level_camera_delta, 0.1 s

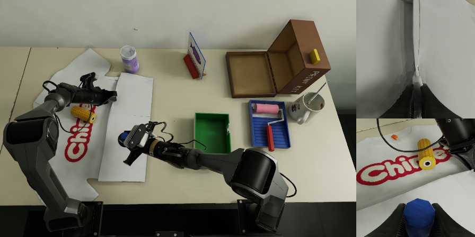R -163 763 250, -81 43 40, 46 4 89, 28. L -250 843 445, 49 80 35, 86 -51 -5, 9. Camera 874, 3 92 39, 100 -3 0

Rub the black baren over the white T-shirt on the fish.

R520489516500506499484 L500500500500500500491
